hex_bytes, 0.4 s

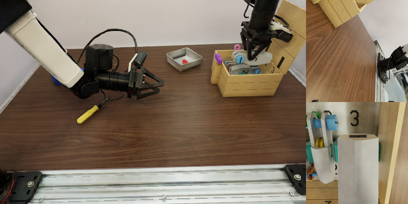R 306 310 578, -1 100 0, 1 0 -100, 25. L 1 359 478, 98 21 3, 19 -82 -54, 63. Camera 454, -2 66 75, 100 3 0

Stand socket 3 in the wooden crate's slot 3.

80E7D6A167FB8C7813FFF8038038008008008004BE
